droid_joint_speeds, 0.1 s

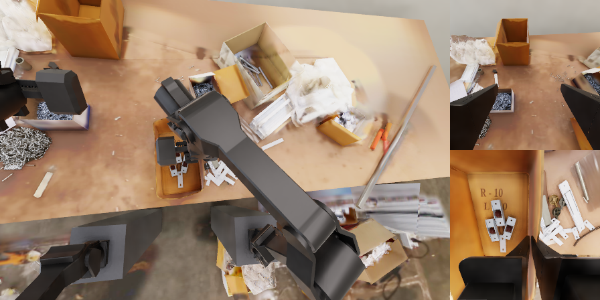R joints 37 98 83 -75 0 31, 245 -45 135, 0 -1 -100, 11 -99 1, 1. L joints 1 69 73 -43 1 1, 351 233 292, 78 0 -63, -1 -100 0, 86. Camera 141 -21 630, 23 -18 -96, -4 -98 17

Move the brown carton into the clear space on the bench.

[0.55, 0.49, 0.04, 0.49, -0.02, 0.56, 1.00, 0.00, 0.00, 0.00, 0.00, 0.00, 0.00, 0.00]
